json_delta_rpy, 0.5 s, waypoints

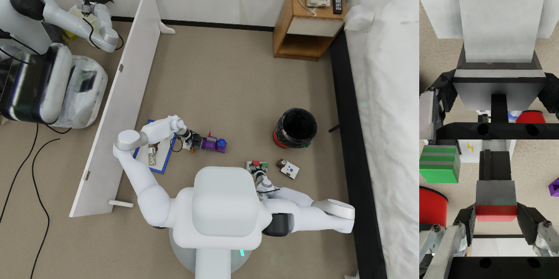R 325 -284 154, 68 0 -73, 2 100 1, 46. L 465 143 144, -9 -41 -91, 98 -21 0, 76. Camera 29 30 1491, 32 1 -95, 5 -100 0

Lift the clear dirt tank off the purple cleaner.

{"right": {"grip": 0.01}, "left": {"position": {"x": -113.9, "y": -63.3, "z": -21.2}, "rotation": {"roll": -0.7, "pitch": 0.3, "yaw": -6.4}, "grip": 0.35}}
